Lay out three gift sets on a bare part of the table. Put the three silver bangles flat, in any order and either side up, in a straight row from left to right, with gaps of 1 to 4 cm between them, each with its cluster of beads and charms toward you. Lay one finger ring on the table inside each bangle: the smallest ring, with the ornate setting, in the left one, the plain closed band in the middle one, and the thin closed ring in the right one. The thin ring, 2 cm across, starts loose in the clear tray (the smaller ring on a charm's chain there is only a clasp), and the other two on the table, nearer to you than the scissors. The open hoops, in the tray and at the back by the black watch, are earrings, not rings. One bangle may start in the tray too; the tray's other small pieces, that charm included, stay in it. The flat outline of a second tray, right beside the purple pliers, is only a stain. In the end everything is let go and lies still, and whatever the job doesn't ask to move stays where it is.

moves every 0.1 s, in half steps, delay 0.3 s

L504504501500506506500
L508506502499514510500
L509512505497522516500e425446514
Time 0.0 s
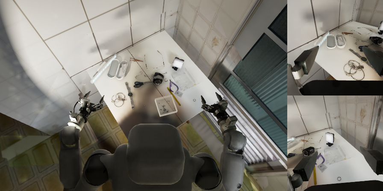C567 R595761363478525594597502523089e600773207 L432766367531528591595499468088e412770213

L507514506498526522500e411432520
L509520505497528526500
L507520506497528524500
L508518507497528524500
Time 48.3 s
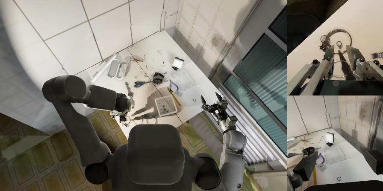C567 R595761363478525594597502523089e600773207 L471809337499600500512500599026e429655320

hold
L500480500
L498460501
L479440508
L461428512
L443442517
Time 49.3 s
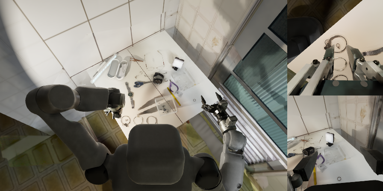C567 R595761363478525594597502523089e600773207 L461794338499600500513500599026e422645304

L439476518
L443478517
L448480514
L454482514e497490476
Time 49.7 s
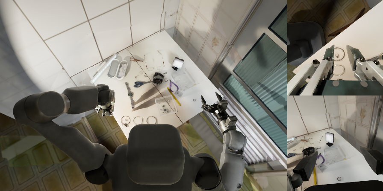C567 R595761363478525594597502523089e600773207 L449789341499600500513500599026e417642296

L463486512e499492481
L472492509
L477492506
L480492505
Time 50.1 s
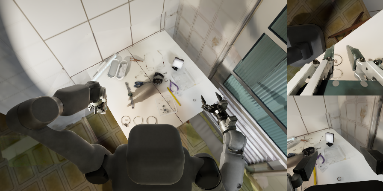C567 R595761363478525594597502523089e600773207 L441786343499600500512500599026e415641291

L481494507
L484496506
L484494506
L484494506
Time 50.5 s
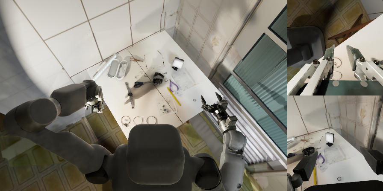C567 R595761363478525594597502523089e600773207 L437785344499600500512500599026e414640289

L484494506
L491496504
L495498503
hold
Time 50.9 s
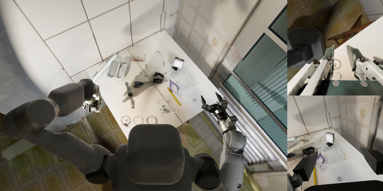C567 R595761363478525594597502523089e600773207 L434784344499600500512500599026e414640288

hold
R499506502497494495500
R497512503495486488500
R500520506494480479500e588436505
R500524506490476476500e604418509
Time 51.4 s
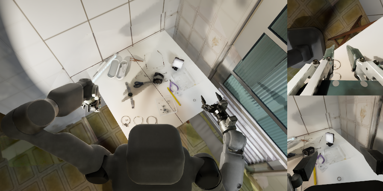C567 R594761364476526594597501524089e604771208 L434783345499600500512500599026e414640287

R501532504487472473500
R500530506489472474500
R502528509491472474500
R500526508491472474500e577422543
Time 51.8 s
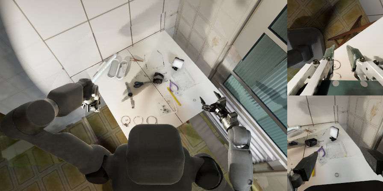C567 R593765364465536587590489541089e619760211 L434783345499600500512500599026e414640287

R504528509489472474500e574418546
R500530506487472473500
R502528509489472472500
R500526508491472474500
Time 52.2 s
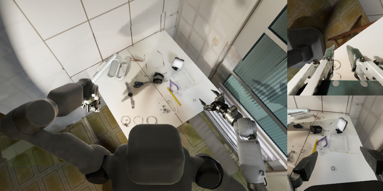C567 R592771366455548575576477560089e633747219 L434783345499600500512500599026e414640287

R500528508491472474500
R500528508489472474500
R498528508489472474500
R500528508489472474500
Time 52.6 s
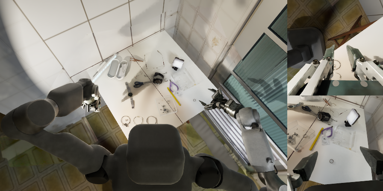C567 R591776367452562562557468576089e643733231 L434783345499600500512500599026e414640287

R498528506489472474460
R500528506489472474460
R498530506489470474460
R500530506489470474471
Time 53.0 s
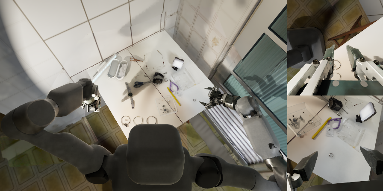C567 R590781368453575547534466588080e649720245 L434783345499600500512500599026e414640287

R500530506489472474483
R502528507489472474492
R500528506489472472500
R500528506489472472500
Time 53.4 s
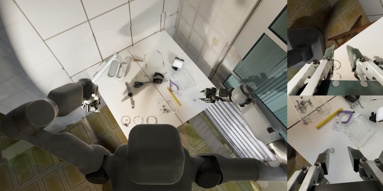C567 R590787370460587530505469595034e649703263 L434783345499600500512500599026e414640287

R497528503489470474500
R500530506489470474500
R500528506489472474500
R501524504489472474500
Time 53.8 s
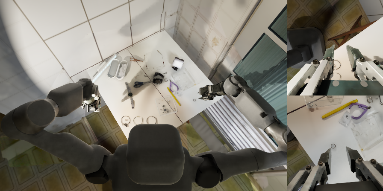C567 R589791371471594518483476596033e645693277 L434783345499600500512500599026e414640287

R501520502491472474500
R501518504491472474500
R499526504490474476500
R498534506492476479500
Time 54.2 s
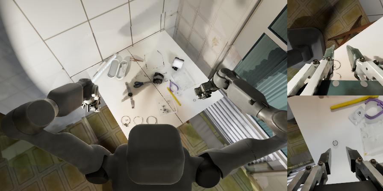C567 R589796371486599507460488591033e638685292 L434783345499600500512500599026e414640287

R499536502493486488500
R500532500497496495500
R504526501
R502520501
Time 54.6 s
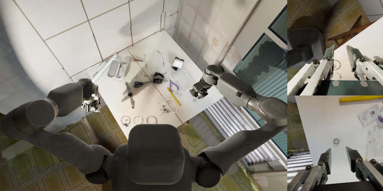C567 R589801372499600500445499584033e631682303 L434783345499600500512500599026e414640287

R502518501
R502516501
R502516501
R502518501
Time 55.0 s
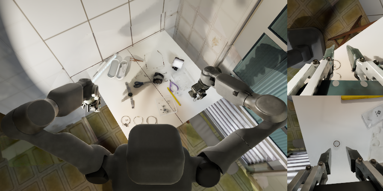C567 R589805373499600501445499584033e629683306 L434783345499600500512500599026e414640287

R502512501
R504506501
hold
hold
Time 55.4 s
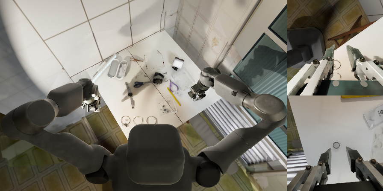C567 R589808373499600500445499584033e629684307 L433783345499600500512500599026e414640287

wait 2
R501506496
R504510495
R502510492
R500512494
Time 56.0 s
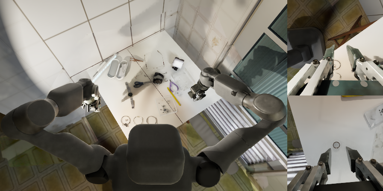C567 R589808373499600501445499584033e629684307 L433783345499600500512500599026e414640287

R499516496
R501512496
R501510496
R500510500
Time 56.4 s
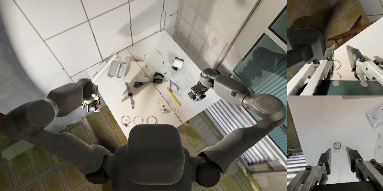C567 R589811372499600501445499584033e629685307 L433783345499600500512500599026e414640287

R500510500
R502508501
R502506501
R502506501
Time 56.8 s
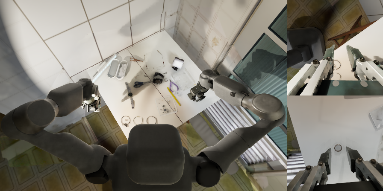C567 R589813372499600500445499584033e629686308 L433783345499600500512500599026e414640287

R502506501
R502506499
R501506498
R500506500
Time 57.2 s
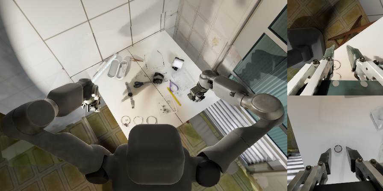C567 R589814372499600500445499584033e628686308 L433783345499600500512500599026e414640287

R500506500
R500500500
hold
R500498500
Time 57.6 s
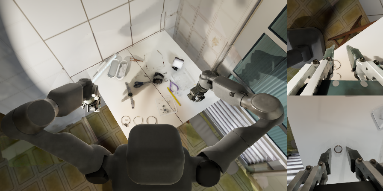C567 R589814372500600500445499584033e628686308 L433783345499600500512500599026e414640287

R500496500
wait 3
R500500500500500500490
R500502500500500500490
R500502500500500500481
R498502499500500500486
R498496499500500500491
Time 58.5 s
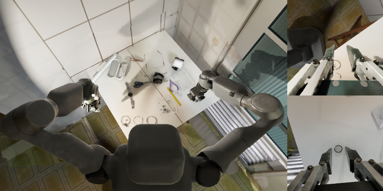C567 R589814372500600500445500584023e628686309 L433783345499600500512500599026e414640287

R500488500500500500495
R500474500500500500495
R498464499502500501495
R496476501501500502505
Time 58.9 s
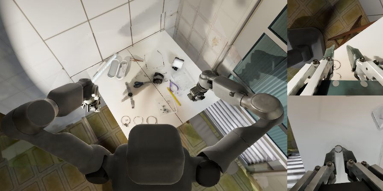C567 R590813372500600500445500584017e628686308 L433783345499600500512500599026e414640287

R496490501
hold
hold
hold
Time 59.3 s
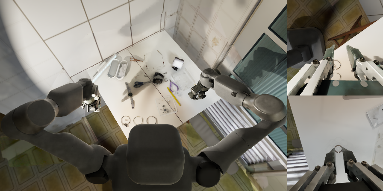C567 R589809372499600501445499584017e629684306 L433783345499600500512500599026e414640287

R479492492500498500500
R458484486500496500500
R437480480500492500500
R430480476500490500500
R427480472500490500500
R455488483
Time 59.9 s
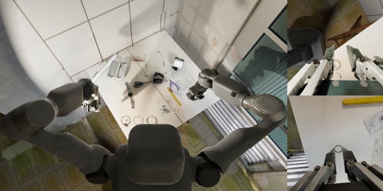C567 R581806369499600501443499582017e628683307 L433783345499600500512500599026e414640287

R453492482500494500500
R442492479500494500500
R425490472500490500500
R453494482500494500500
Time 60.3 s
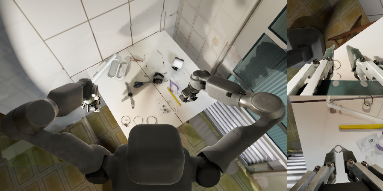C567 R573804366500600501441499581017e625681309 L433783345499600500512500599026e414640287

R453498482498494499500
R442500479500494500500
R425502470500490500500
R452502478498492499500
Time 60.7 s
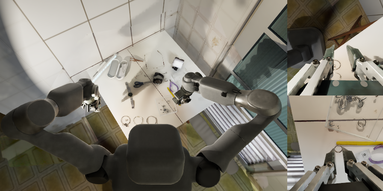C567 R562803362500600501438499579017e621679313 L433783345499600500512500599026e414640287

R454502480498494499500
R442502477500494500500
R427502471500490500500
R452502478500492500500
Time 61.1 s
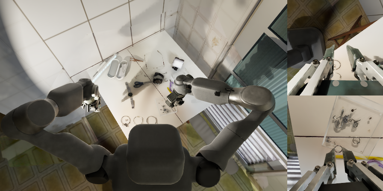C567 R551802358500600500435500576017e615678318 L433783345499600500512500599026e414640287

R452502480499494502500
R440502476500494500500
R427502471500490500500
R452502478500492500500
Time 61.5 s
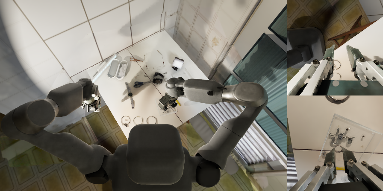C567 R540802354499600501432499573017e609678322 L433783345499600500512500599026e414640287

R454502480498494499500
R440502476498494499500
R426502474500492500500
R453502484500494500500
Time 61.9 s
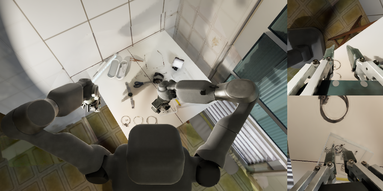C567 R529802350500600500429500570017e602678327 L433783345499600500512500599026e414640287

R455506483500494500500e456494516
R444510479500494500500e444496521
R433512474500492500500
R454508485
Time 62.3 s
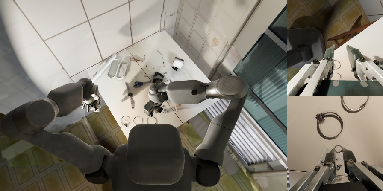C567 R516803345499600500426500567017e592679332 L433783345499600500512500599026e414640287

R454510485500494500500
R443514481500494500500
R429518473500492500500
R455512483
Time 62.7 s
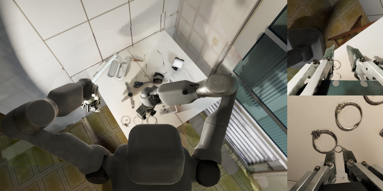C567 R507805342500600500424500564017e583680335 L433783345499600500512500599026e414640287

R458514486500496500500
R458520488500496500500
R465516486
R483524493
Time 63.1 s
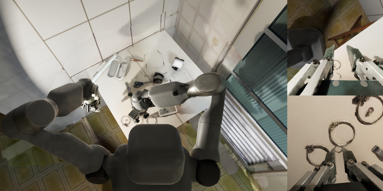C567 R497807339500600500421500562017e574683338 L433783345499600500512500599026e414640287

R490530497
R497526497
R501516498
R501510502e507518504
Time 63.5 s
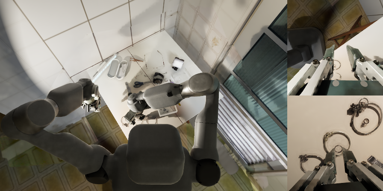C567 R492811337499600500420499560017e569686339 L433783345499600500512500599026e414640287

R502508501502500501516e507520504
R499504498499500502516
R499498498500498500512
R501494498
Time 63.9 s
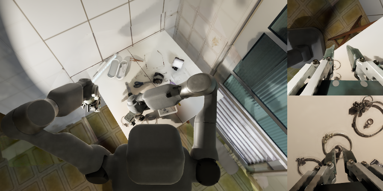C567 R492814337499600500420499560024e569688340 L433783345499600500512500599026e414640287

R498478499
R498464499
R498474501
R499492502e508502500
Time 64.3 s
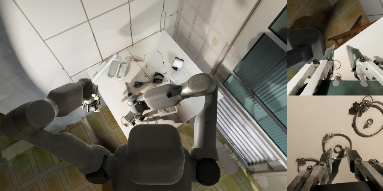C567 R492812336500600500420500560031e570688340 L433783345499600500512500599026e414640287

Re506508502
R499502496
hold
hold
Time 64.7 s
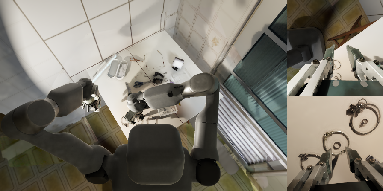C567 R492809337500600501420499560031e570687340 L433783345499600500512500599026e414640287

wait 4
R521492512
R542486527500496500500
R559482540
R565480542500496500500
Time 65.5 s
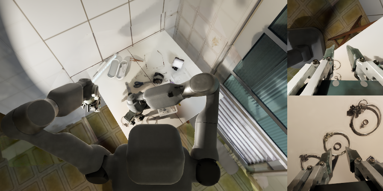C567 R493809337499600500419499559031e573686339 L433783345499600500512500599026e414640287

R567480542
R545486530501498498500
R544492529501498498500
R554492537500496500500e550502485
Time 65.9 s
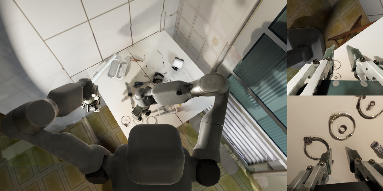C567 R505805344499600500417499556031e582683336 L433783345499600500512500599026e414640287

R568492545500496500500e562502481
R545494532
R545498532500500500500
R555500539502496499500
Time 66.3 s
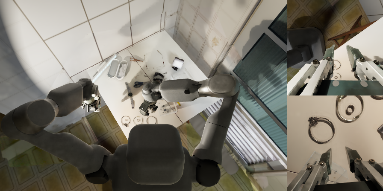C567 R514803350499600499415499552031e590681333 L433783345499600500512500599026e414640287

R570500547502498499500
R547498530
R549498533500498500500
R552500536
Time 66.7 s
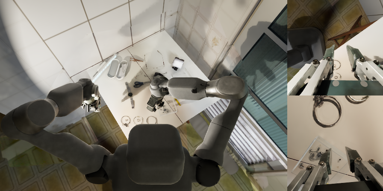C567 R524803356499600500413499550031e598681330 L433783345499600500512500599026e414640287

R557500540501500498500
R545500530501498498500
R529500521
R526498518
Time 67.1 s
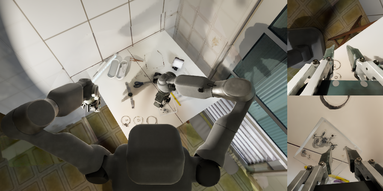C567 R533803362499600499412500548031e603681328 L433783345499600500512500599026e414640287

R526498518
R526498518502500501500
R521500514
R517500513
